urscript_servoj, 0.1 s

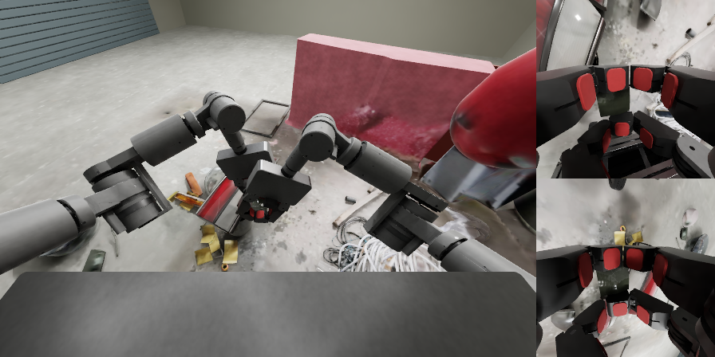R joints 161 -107 30 61 67 -88 70, 475 64 341, -4 42 -91, 4 91 41, 1. L joints -150 -110 146 -52 -46 88 -58, 586 14 335, 5 -26 -96, -6 -96 26, 0. Torso joints 56. Base. Camera 136 2 995, 64 0 -77, 0 -100 0
servoj([2.8039, -1.8610, 0.5172, 1.0721, 1.1608, -1.5298, 1.2222]) # right
rq_move(252) # right
servoj([-2.6241, -1.9113, 2.5536, -0.9085, -0.7977, 1.5274, -1.0080]) # left
rq_move(255) # left
set_torso([0.056])
set_base([0.000, 0.000, 0.0000])

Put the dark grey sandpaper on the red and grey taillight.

servoj([2.8128, -1.8697, 0.5167, 1.0519, 1.1606, -1.5239, 1.2129]) # right
rq_move(255) # right
servoj([-2.6292, -1.9096, 2.5465, -0.9005, -0.8039, 1.5298, -1.0051]) # left
